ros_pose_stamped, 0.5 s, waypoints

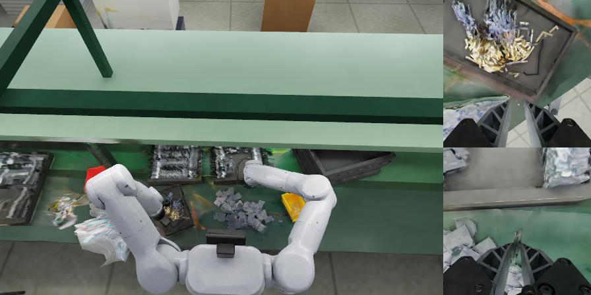R 450 -109 71, 14 0 -99, 3 -100 0, 8. L 247 317 104, 0 1 -100, -63 -78 0, 15. Camera -103 -2 1382, 52 3 -86, 4 -100 -1
right_pose: {position: {x: 0.4505, y: -0.1085, z: 0.0713}, orientation: {x: 0.997, y: 0.014, z: 0.070, w: 0.000}}
right_gripper: {position: 0.0077}
left_pose: {position: {x: 0.2471, y: 0.3170, z: 0.1044}, orientation: {x: -0.943, y: 0.334, z: 0.002, w: 0.003}}
left_gripper: {position: 0.0154}

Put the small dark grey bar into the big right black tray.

right_pose: {position: {x: 0.5324, y: -0.0846, z: 0.0770}, orientation: {x: 0.941, y: 0.272, z: 0.202, w: -0.006}}
right_gripper: {position: 0.0000}
left_pose: {position: {x: 0.2473, y: 0.3169, z: 0.1043}, orientation: {x: -0.943, y: 0.333, z: 0.002, w: 0.003}}
left_gripper: {position: 0.0161}
